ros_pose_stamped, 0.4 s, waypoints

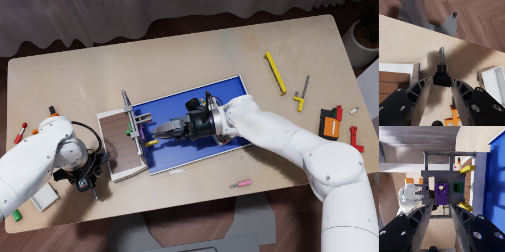R 440 67 142, -4 100 -1, 0 -1 -100, 38. L 366 287 59, -17 3 -99, -27 96 8, 35. Camera 172 15 999, 31 -4 -95, -14 -99 0
right_pose: {position: {x: 0.4404, y: 0.0666, z: 0.1422}, orientation: {x: -0.711, y: -0.015, z: 0.017, w: 0.703}}
right_gripper: {position: 0.0377}
left_pose: {position: {x: 0.3660, y: 0.2865, z: 0.0594}, orientation: {x: 0.141, y: -0.986, z: -0.028, w: 0.082}}
left_gripper: {position: 0.0354}

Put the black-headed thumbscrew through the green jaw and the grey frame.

right_pose: {position: {x: 0.4405, y: 0.0665, z: 0.1420}, orientation: {x: -0.711, y: -0.016, z: 0.017, w: 0.703}}
right_gripper: {position: 0.0370}
left_pose: {position: {x: 0.3886, y: 0.2697, z: 0.1051}, orientation: {x: 0.323, y: -0.944, z: 0.063, w: 0.031}}
left_gripper: {position: 0.0000}
